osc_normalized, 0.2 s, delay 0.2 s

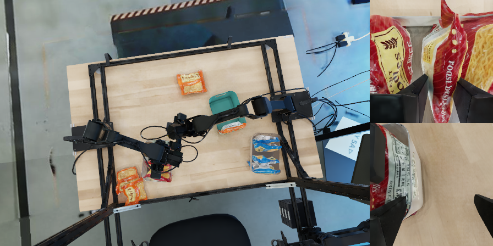R -52 114 80, 3 54 -84, 94 -30 -16, 80. L -179 197 79, -23 11 -97, -94 24 25, 24. Camera -209 74 1448, 15 -2 -99, -15 -99 0

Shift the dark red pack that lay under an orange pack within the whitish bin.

[0.000, 0.000, 0.000, 0.000, 0.000, 0.000, -1.00, -0.013, 0.009, -0.004, 0.017, 0.040, 0.027, 1.00]
